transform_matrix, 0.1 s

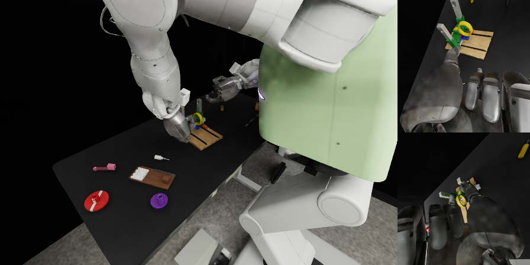R 421 -50 212, 95 -3 -32, -1 -100 8, 28, tips -46 -77 197, -44 -113 197, -24 -79 96, -4 -83 91, 16 -88 80. L 373 164 159, 19 -87 -46, -60 26 -75, 75, tips -54 53 200, -54 141 200, -25 76 99, -5 79 94, 14 82 85. Camera -67 610 564, 53 -62 -57, -76 -65 0
right matrix: 0.319 -0.010 0.948 0.421 0.070 -0.997 -0.034 -0.050 0.945 0.077 -0.317 0.212; gripper: 0.028; thumb: -0.046 -0.077 0.197; index: -0.044 -0.113 0.197; middle: -0.024 -0.079 0.096; ring: -0.004 -0.083 0.091; little: 0.016 -0.088 0.080
left matrix: -0.775 -0.604 0.188 0.373 -0.417 0.265 -0.869 0.164 0.475 -0.752 -0.457 0.159; gripper: 0.075; thumb: -0.054 0.053 0.200; index: -0.054 0.141 0.200; middle: -0.025 0.076 0.099; ring: -0.005 0.079 0.094; little: 0.014 0.082 0.085

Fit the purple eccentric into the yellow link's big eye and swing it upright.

right matrix: 0.320 -0.011 0.947 0.421 0.069 -0.997 -0.034 -0.050 0.945 0.076 -0.318 0.212; gripper: 0.030; thumb: -0.046 -0.078 0.197
left matrix: -0.843 -0.537 0.033 0.332 -0.390 0.568 -0.725 0.217 0.370 -0.624 -0.688 0.111; gripper: 0.077; thumb: -0.054 0.054 0.200
